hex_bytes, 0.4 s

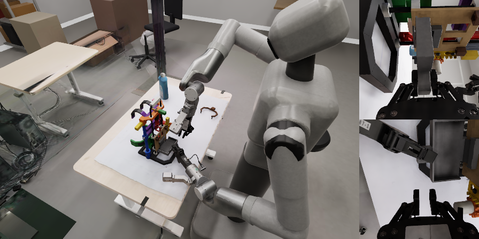R 13 714 644, -20 98 -8, -87 -14 47, 14. L -24 777 606, -54 2 84, 0 -100 2, 17. Camera 844, 0 69 72, 100 0 0

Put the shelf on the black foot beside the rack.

800800800800800800C778087FA80C7BF7FB80FFFF
